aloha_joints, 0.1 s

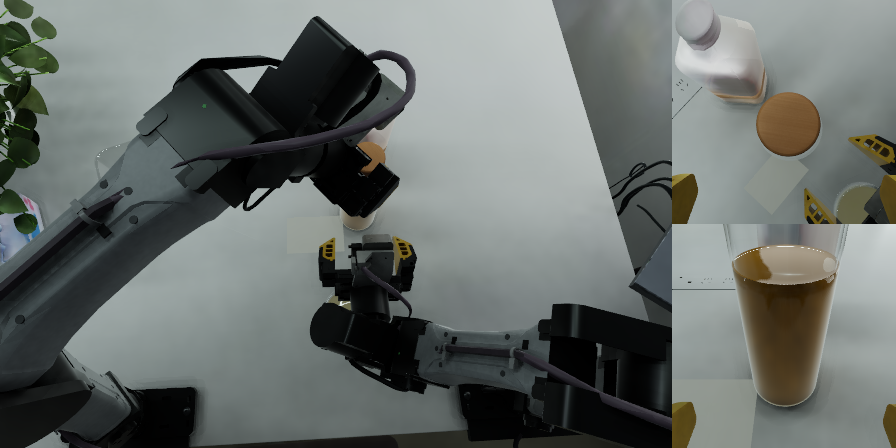R joints 72 97 31 22 67 42, 240 -67 80, 96 -2 -29, -2 -100 1, 93. L joints -49 105 113 -64 0 0, 298 -36 270, 38 -42 -83, -76 -65 -1, 94. Camera 47 5 719, 34 -4 -94, -5 -100 3
[-0.860, 1.828, 1.971, -1.118, -0.004, 0.004, 1.00, 1.249, 1.700, 0.534, 0.376, 1.163, 0.726, 0.99]

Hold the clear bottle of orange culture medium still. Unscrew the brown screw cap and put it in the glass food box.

[-0.860, 1.828, 1.971, -1.117, -0.002, 0.004, 1.00, 1.249, 1.701, 0.536, 0.372, 1.164, 0.726, 1.00]
